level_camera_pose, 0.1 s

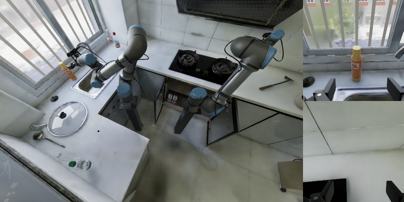R 1026 756 1033, 30 80 52, 87 -1 -50, 87. L -697 661 799, -81 42 41, 45 0 89, 87. Camera 977, -2 85 52, 100 3 0
R756689508530580552587499450087 L326665450419542541545500589087

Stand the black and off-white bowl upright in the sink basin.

R785694483546580538567497426087
